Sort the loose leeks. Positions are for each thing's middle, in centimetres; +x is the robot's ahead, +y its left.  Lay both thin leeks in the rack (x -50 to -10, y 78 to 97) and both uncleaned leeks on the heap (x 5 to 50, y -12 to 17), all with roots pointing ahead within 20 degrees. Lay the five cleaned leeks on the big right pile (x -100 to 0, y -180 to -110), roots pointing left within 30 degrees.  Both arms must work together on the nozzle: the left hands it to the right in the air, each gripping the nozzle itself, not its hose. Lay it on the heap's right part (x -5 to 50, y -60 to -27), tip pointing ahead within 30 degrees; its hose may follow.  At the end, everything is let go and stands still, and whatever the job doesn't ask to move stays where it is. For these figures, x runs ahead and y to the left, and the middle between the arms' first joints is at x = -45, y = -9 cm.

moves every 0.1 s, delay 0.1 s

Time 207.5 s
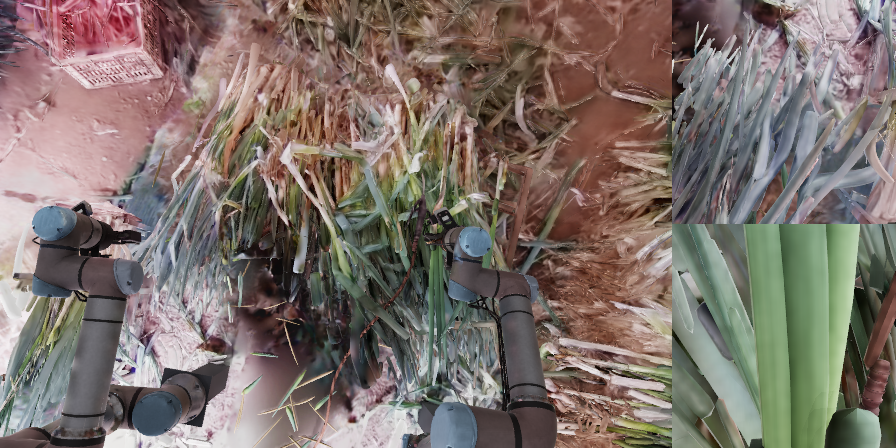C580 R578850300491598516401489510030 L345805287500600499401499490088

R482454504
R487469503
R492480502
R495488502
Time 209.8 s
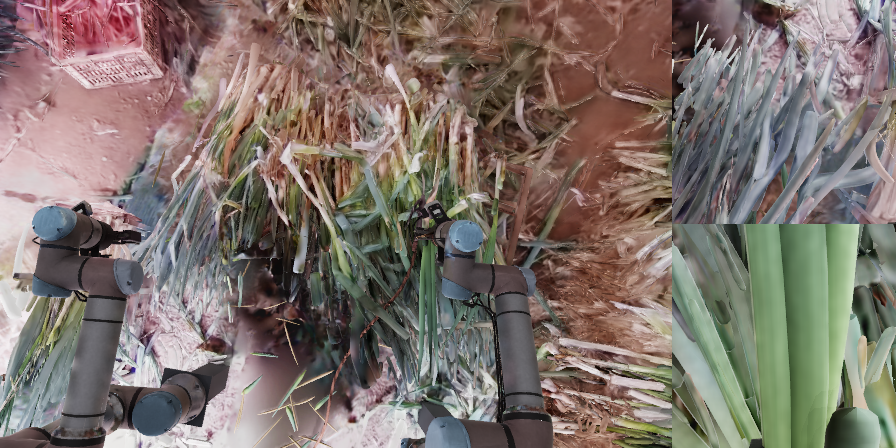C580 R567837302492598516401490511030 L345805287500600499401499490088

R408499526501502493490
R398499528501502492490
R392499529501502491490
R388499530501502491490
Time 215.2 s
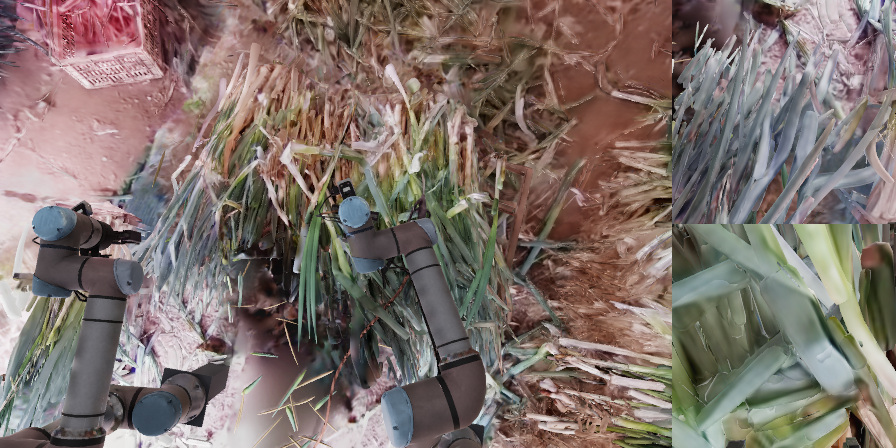C580 R514838318503598519402500518053 L345805287500600499401499490088

R621500489500501512500
R620507489500501513500
R620512489499501513500
R620516489499501513500
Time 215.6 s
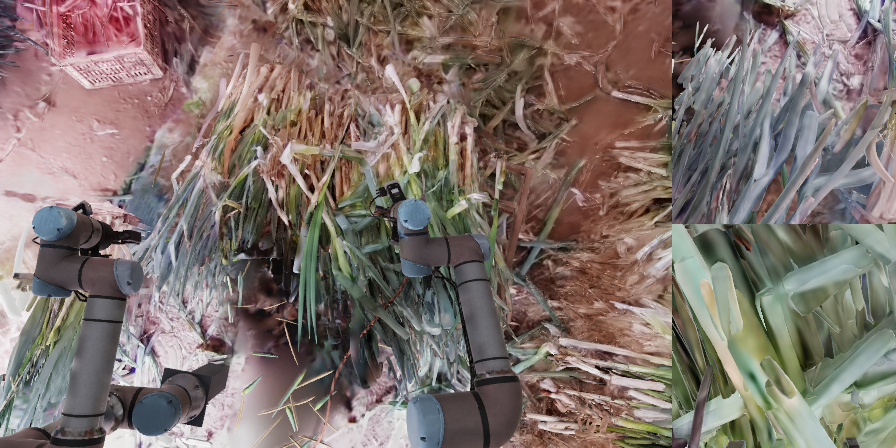C580 R544837317493598518402490519053 L345805287500600499401499490088

R620518489499501512500
R620519489500501512500
R620520489500501512500
R620520489500501512500
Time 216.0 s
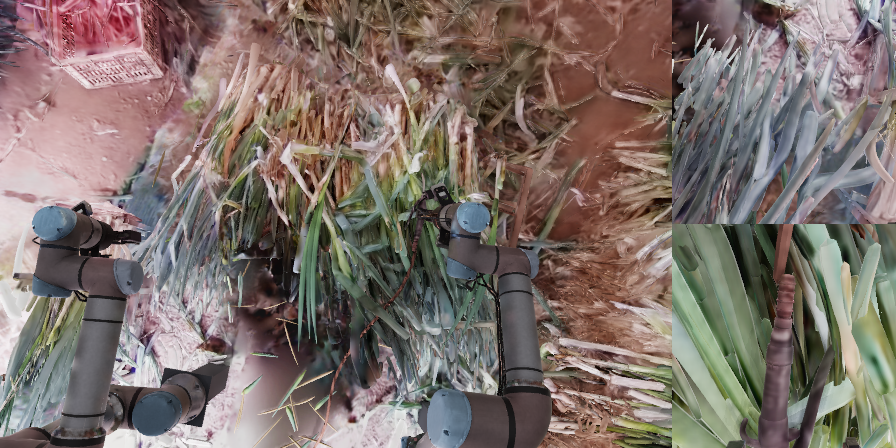C580 R573841315483597518404480519053 L345805287500600499401499490088

R619520489500501513500
R619520489499501513500
R619522489499501513500
R618521490499501512495
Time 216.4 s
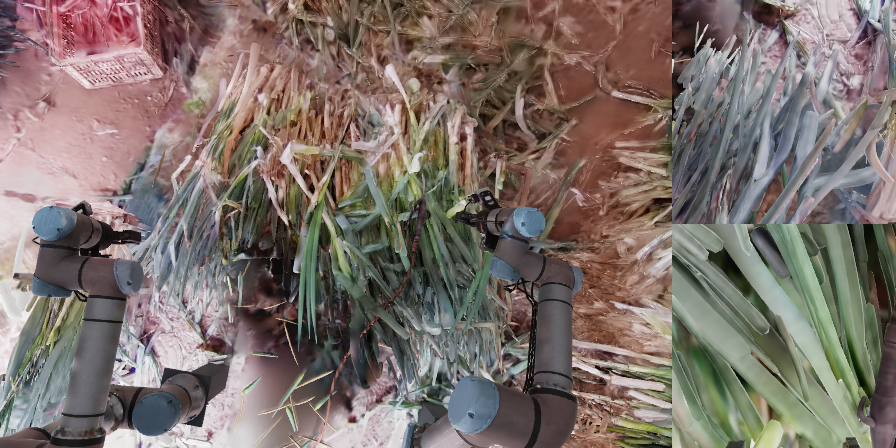C580 R602845313473595518407470520053 L345805287500600499401499490088

R617520491500501512495
R605519491500501511495
R594517492500501510490
R573513493500501508500
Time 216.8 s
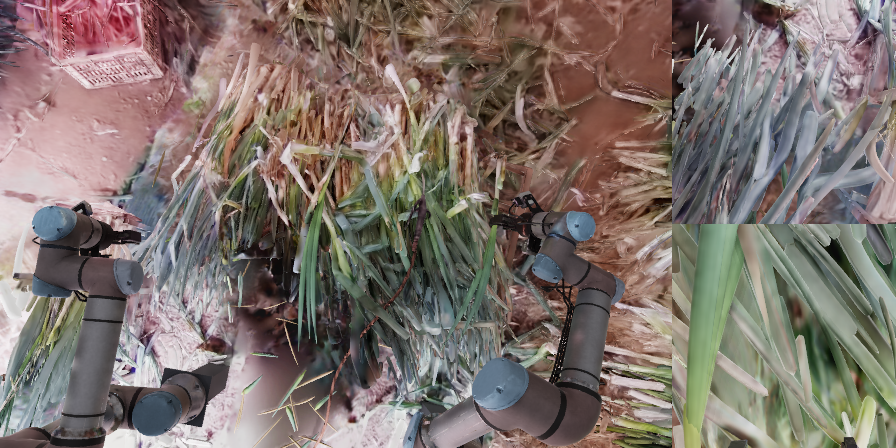C580 R627849312465592517410462521052 L345805287500600499401499490088

R555511495499501506500
R535508497499501504500
R520506498499501503504
R510504499500500502505
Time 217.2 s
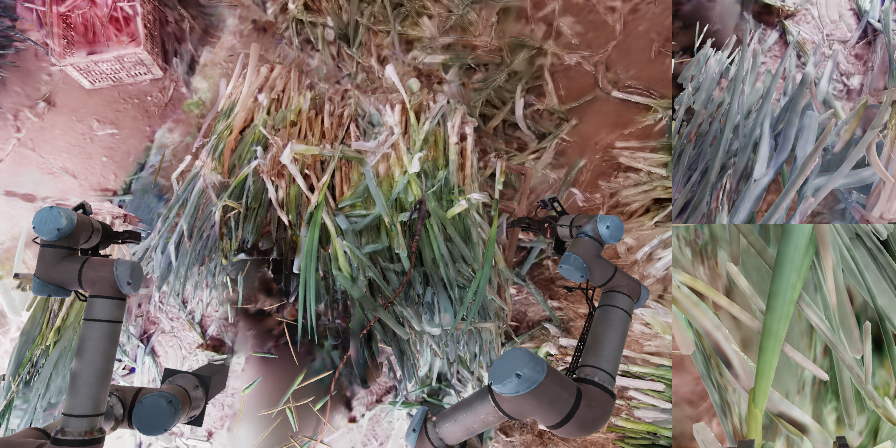C580 R645852311460590518413457522043 L345805287500600499401499490088

R504503499500500501505
R502502499500500500505
R501502499
R500502499
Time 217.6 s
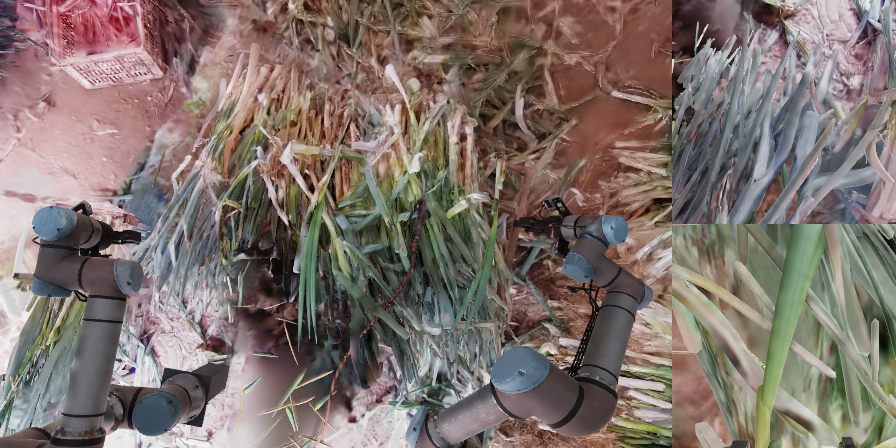C580 R646852311459589518413456522049 L345805287500600499401499490088

R500502499
R499502499
R499502499
hold
hold
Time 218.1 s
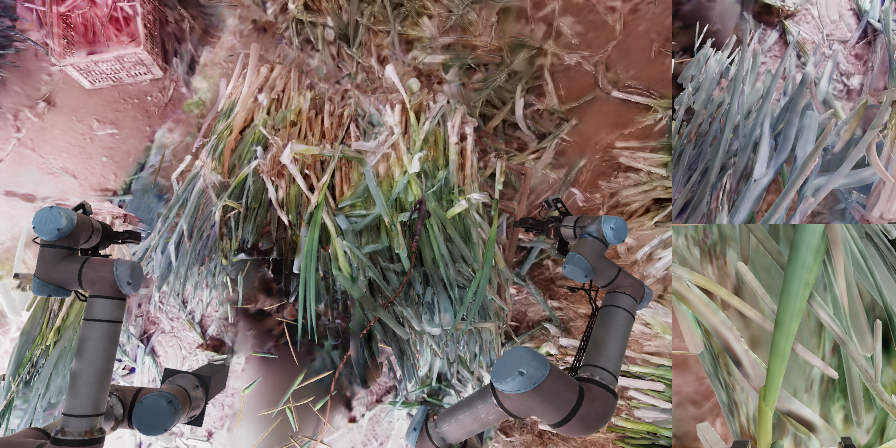C580 R647853311459590518413456522049 L345805287500600499401499490088

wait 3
R498504499500501500500
R495509498499503499500
R489524493499508498500
R484537489498512496500
R479549487498515495500
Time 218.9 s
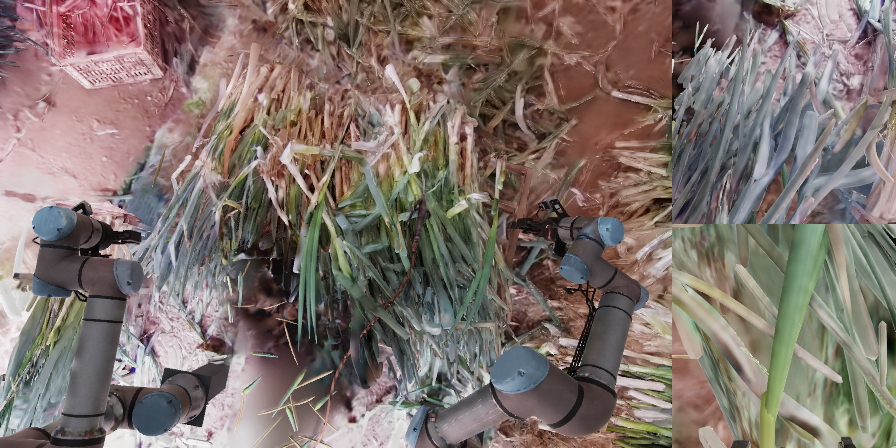C580 R645856310460590518413457525049 L345805287500600499401499490088

R475557486498517494500
R475559492499514495500
R476558498499510496500
R480549502500506498500
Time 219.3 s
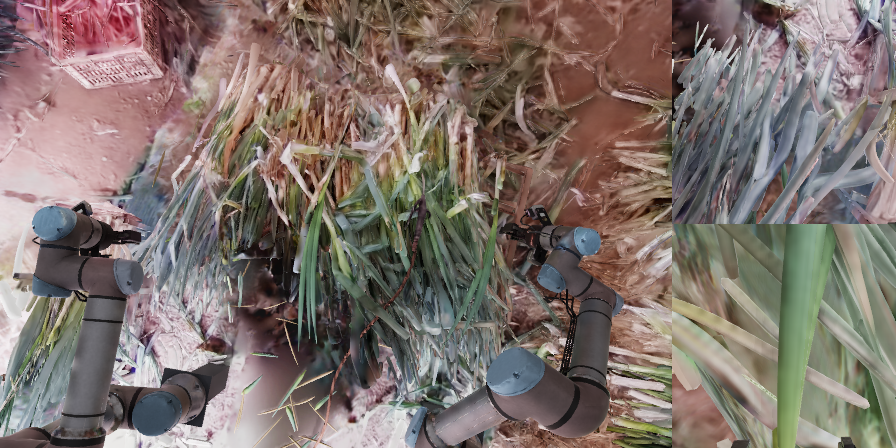C580 R641867307466592521415461535049 L345805287500600499401499490088

R484542504500503499500
R488532505
R491525505
R493519504
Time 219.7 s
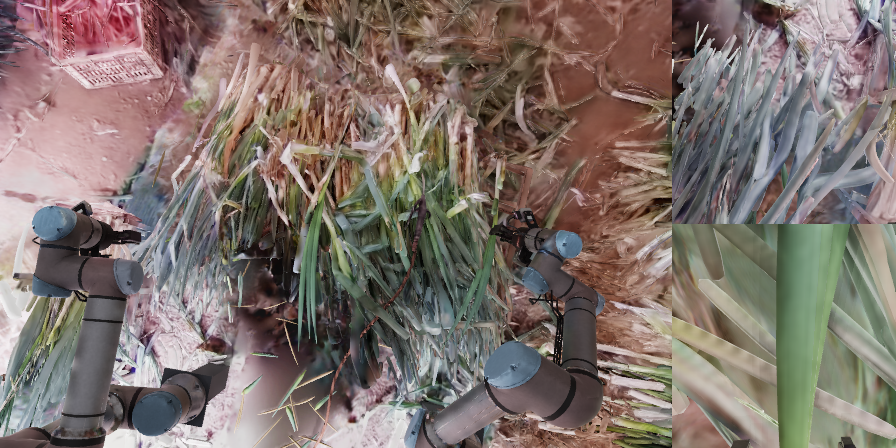C580 R636879308469592522416462540049 L345805287500600499401499490088

R495515503
R497510502
R498506502
R499504501500500500460
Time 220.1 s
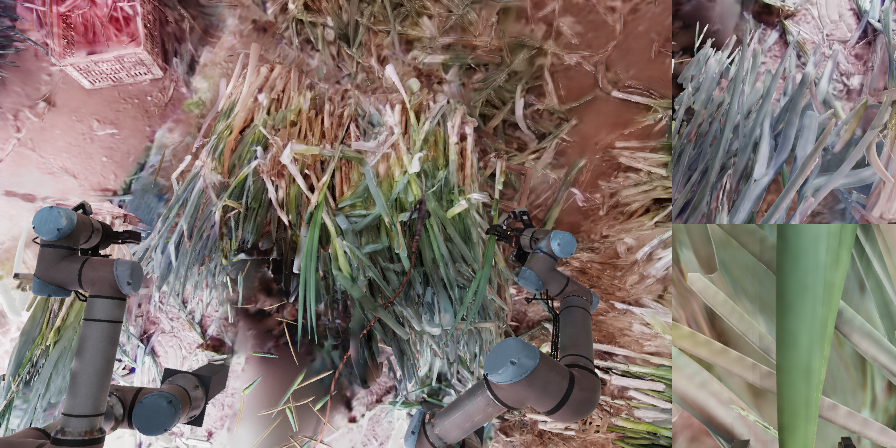C580 R635883308469592523416462540049 L345805287500600499401499490088

R499502501500500500460
R499501501500500500460
hold
R500500497499500500460
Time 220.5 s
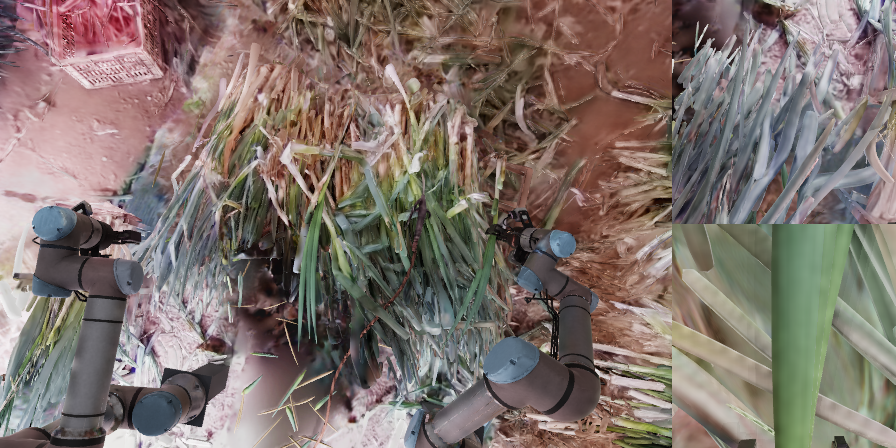C580 R634883309469592523417462539034 L345805287500600499401499490088

R499498496499500500475
R498498496499500500480
R498498496499500500480
R499499497499500500480
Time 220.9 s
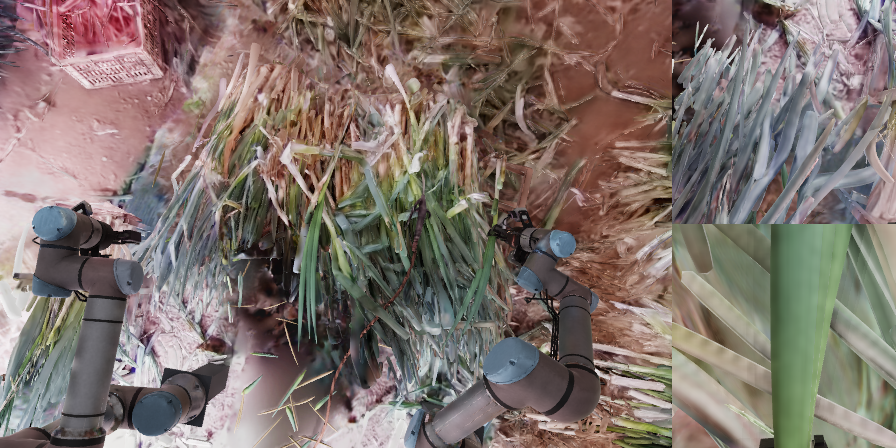C580 R634883309469592523416462540021 L345805287500600499401499490088

R499499498
hold
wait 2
R499494500
R500489500
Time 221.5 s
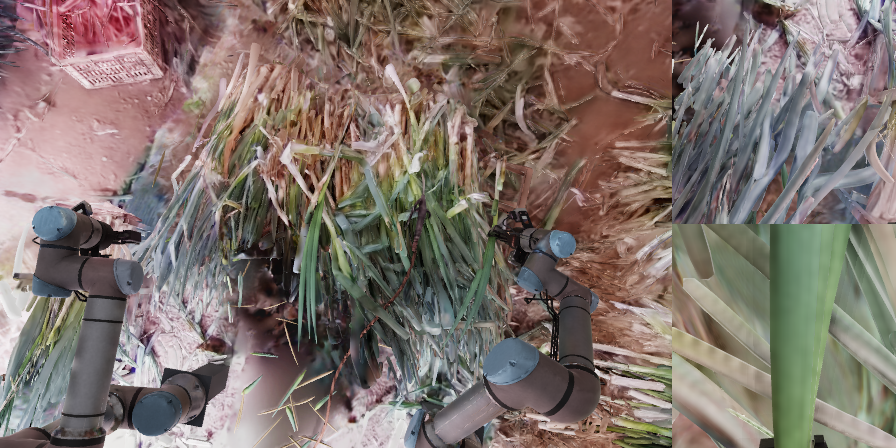C580 R634883308469592522416462540021 L345805287500600499401499490088

R499475501
R500462501
R498445503
R496433504
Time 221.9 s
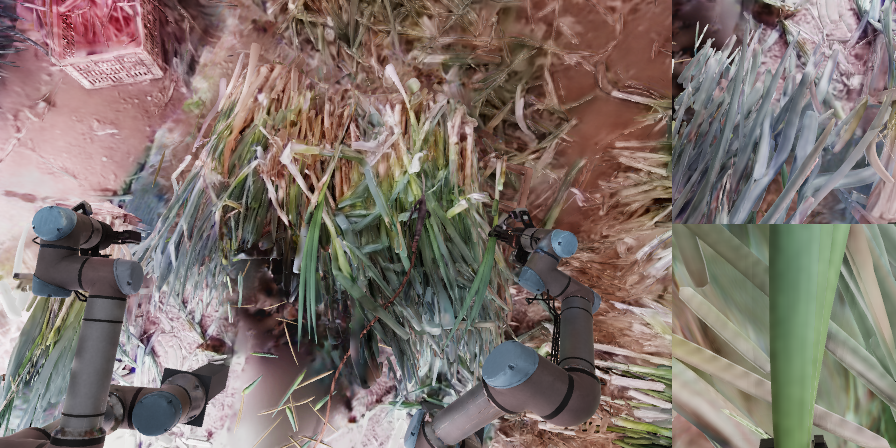C580 R633878307469592521417462540020 L345805287500600499401499490088

R490422505
R485414505
R483418505
R482424505
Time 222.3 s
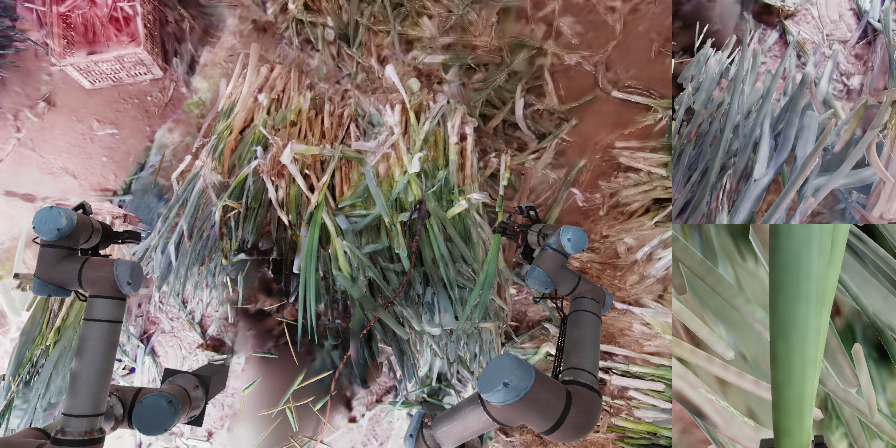C580 R631861308469592521417462540020 L345805287500600499401499490088

R485440504
R489454504
R493469503
R497481503
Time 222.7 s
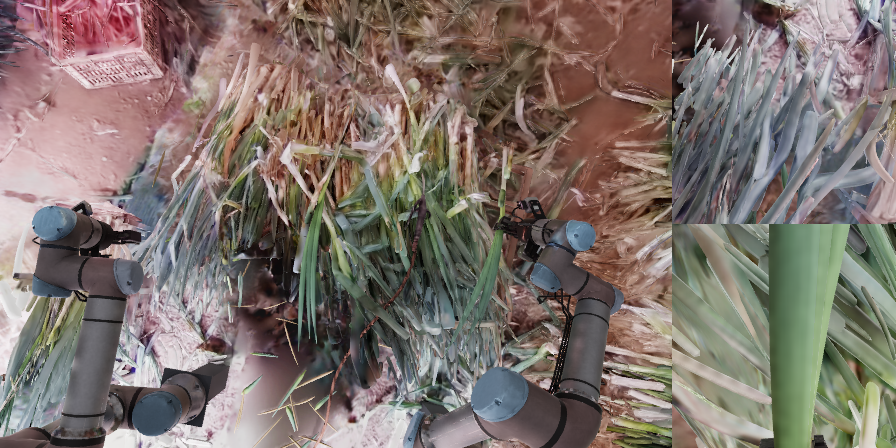C580 R627846309469592521417462540020 L345805287500600499401499490088

R499489502
R500493502
R501495502
R501496502
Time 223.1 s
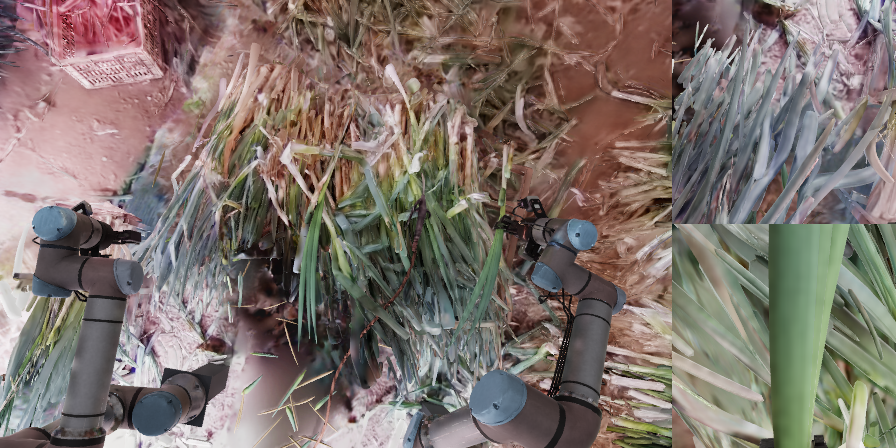C580 R626843309469592521417462540020 L345805287500600499401499490088

R501497502
R501498502
hold
hold
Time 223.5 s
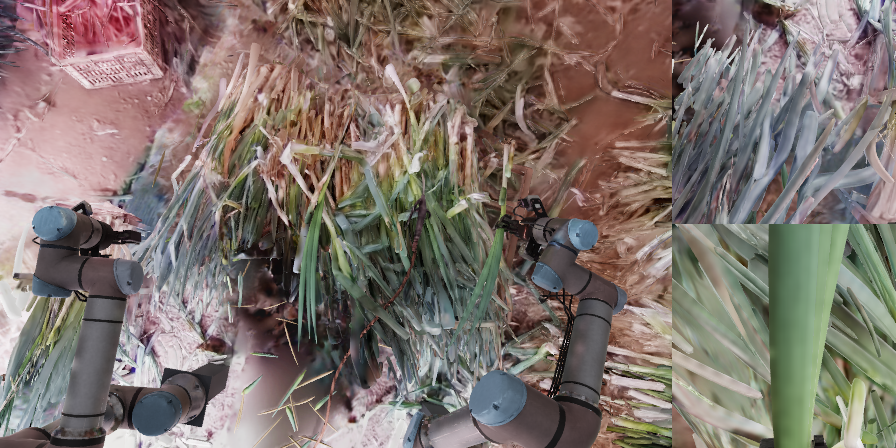C580 R627843309469592522416462540020 L345805287500600499401499490088

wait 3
R494501500
R488501501500500499490
R470501504500499497490
R455501505499498495490
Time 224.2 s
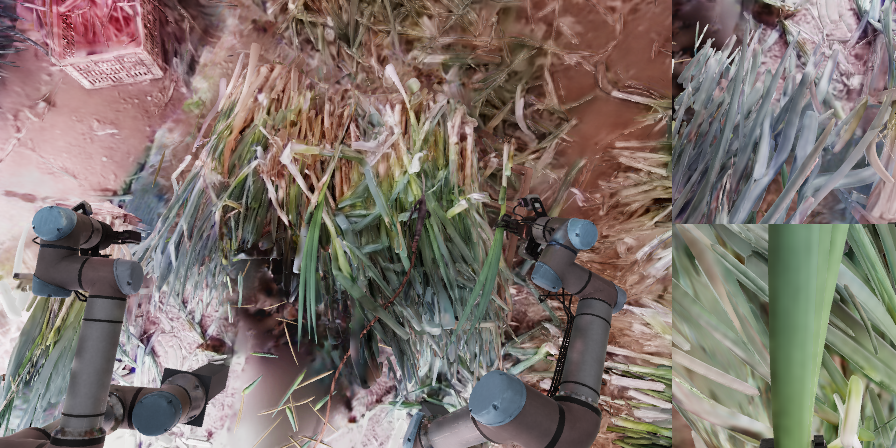C580 R626842310469592522416462540020 L345805287500600499401499490088

R432500509499497493490
R414500511499496491490
R398500513498496489490
R389500515498495488490
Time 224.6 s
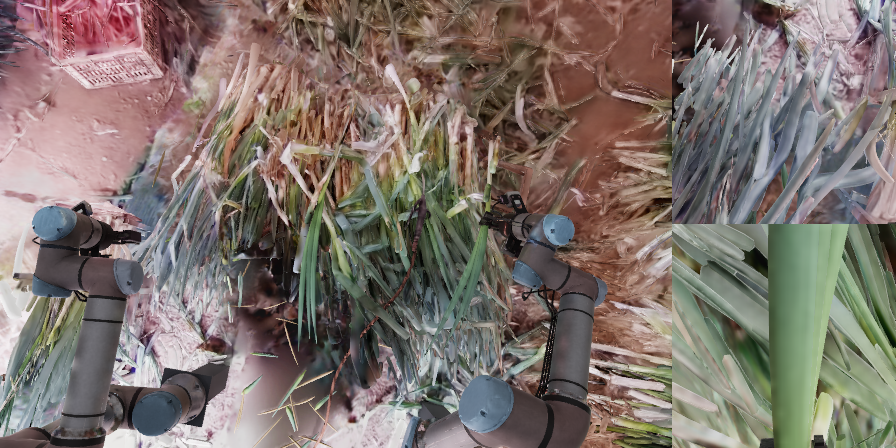C580 R614842312473594522414466538020 L345805287500600499401499490088

R383500515498495488490
R380500516499495487490
R379500517499495487490
R378500517499495487490
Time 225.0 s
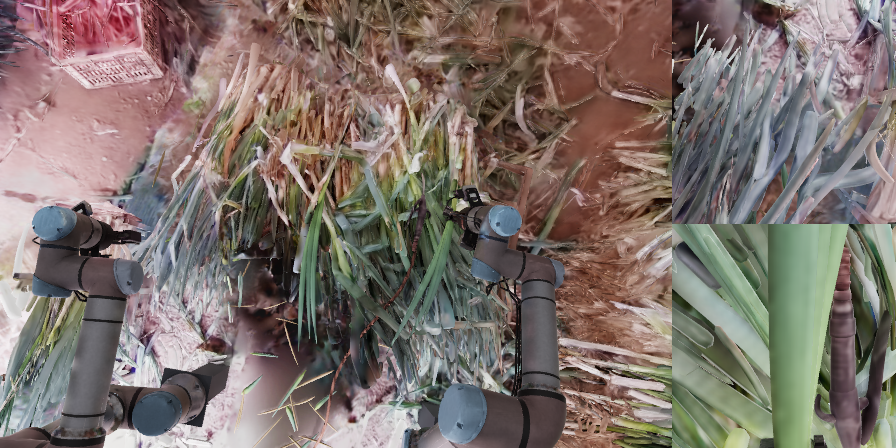C580 R583842315483597519409477535020 L345805287500600499401499490088

R378500517499495487490
R378500517499495487490
R378501516498494487490
R378501516498494487490
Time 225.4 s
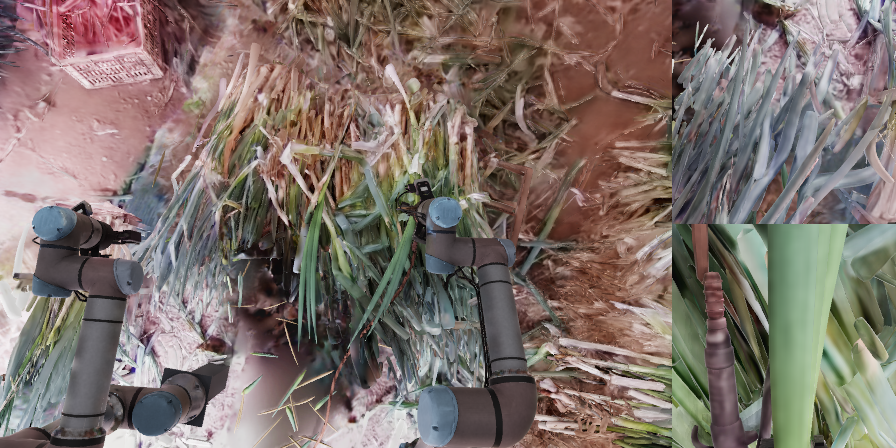C580 R554842319492598518406487531020 L345805287500600499401499490088

R379501516498494487490
R380501516498495487490
R392506514499495488490
R403511512499496490490
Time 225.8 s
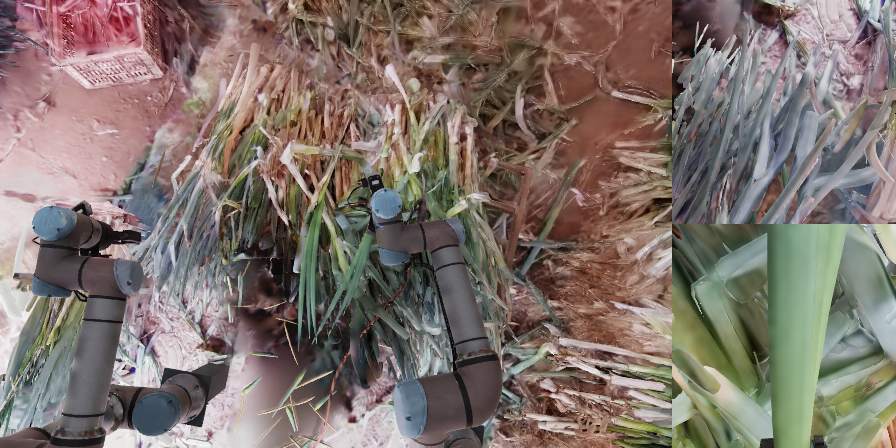C580 R525841323502599517404498526020 L345805287500600499401499490088

R425528509499497492490
R444543506499498494490
R464557503499498496490
R479567501
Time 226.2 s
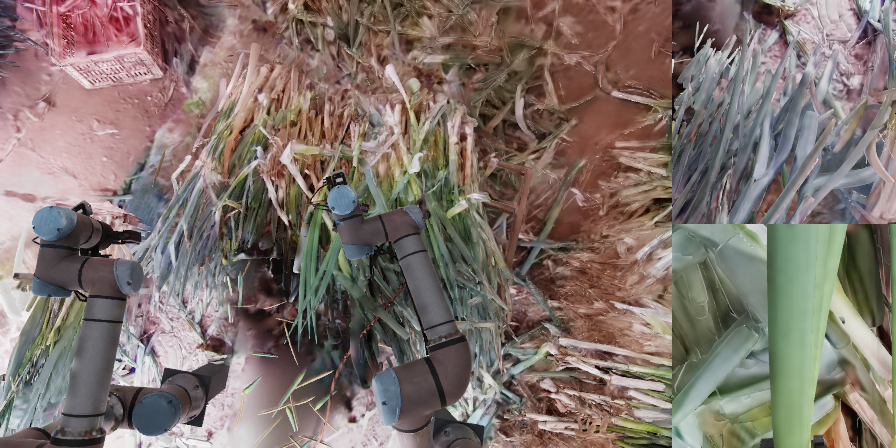C580 R505847326509598516403505524020 L345805287500600499401499490088

R489562501
R496556500
R499547499
R500537498
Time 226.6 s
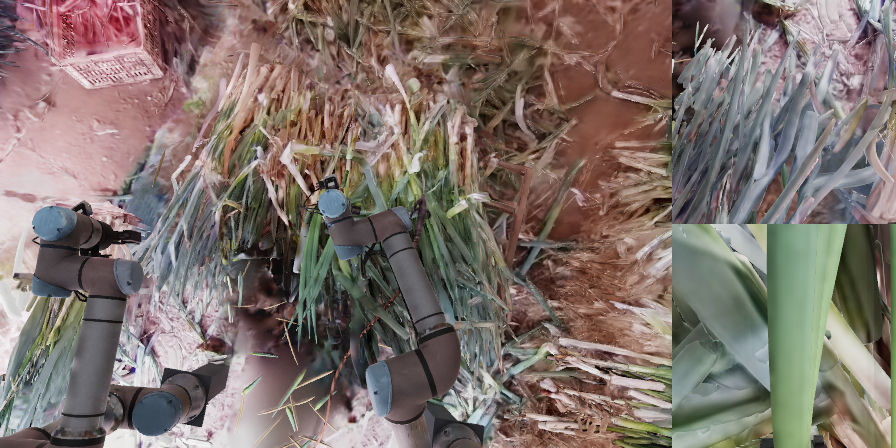C580 R501861326510598516403506523020 L345805287500600499401499490088

R501526498
R501517498
R501511498500500499523
R501507499500500499523
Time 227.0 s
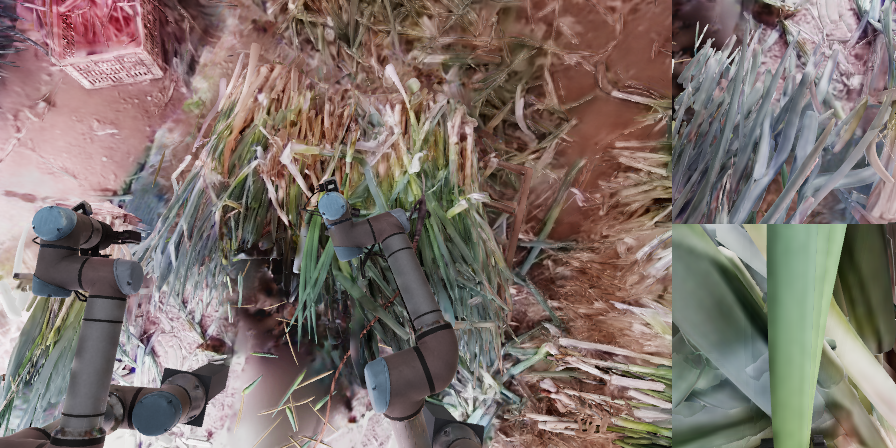C580 R501867326510598516403506523020 L345805287500600499401499490088

R501505499500500500523
R500503499500500500523
R500501499500500500521
R500500500500500500506
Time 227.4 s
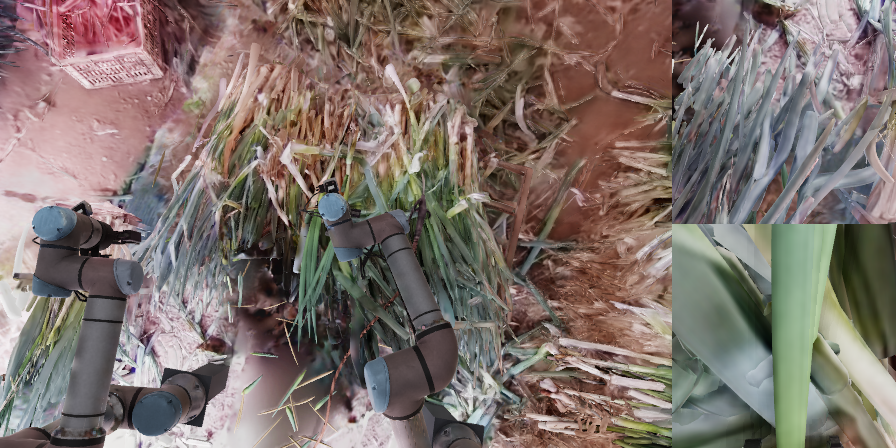C580 R501869326510598516403506523040 L345805287500600499401499490088

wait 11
R500495499
R499490498
R497474495
R496459493
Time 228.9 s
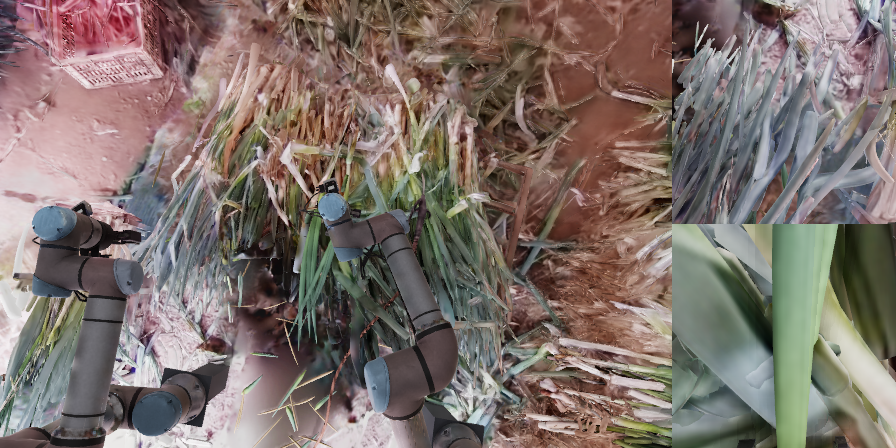C580 R501868326510598516403507523043 L345805287500600499401499490088

R498439487
R502426482
R515423471499500501500
R528424462
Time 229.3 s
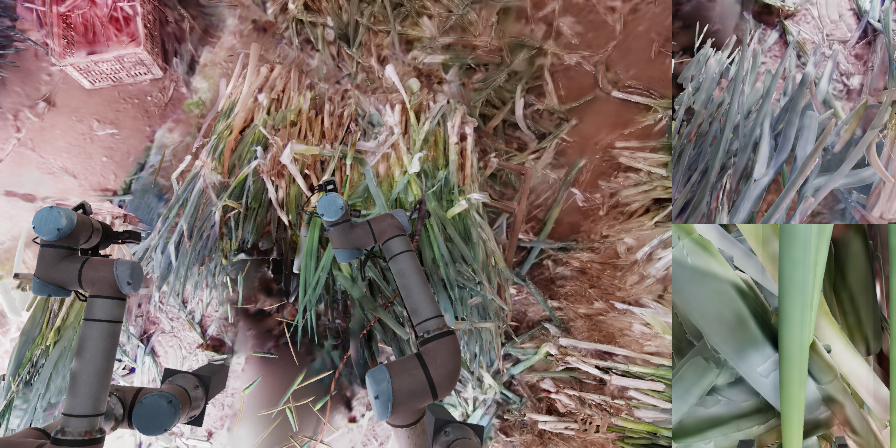C580 R501856323510598516403506523043 L345805287500600499401499490088

R547434450498499502500
R562442442497498502500
R572449435497498503500
R578453432497497503500
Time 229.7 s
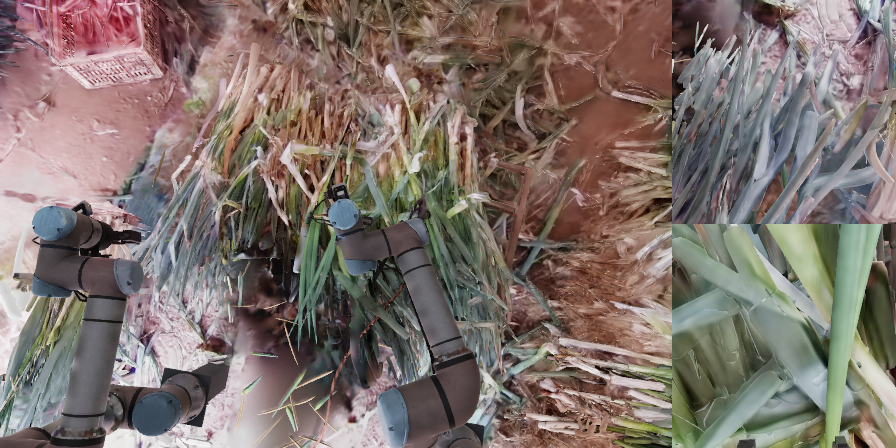C580 R510839313509599515403506522043 L345805287500600499401499490088

R581455430497498503500
R582457429497498503500
R582457428497498503500
R582458428497498503500
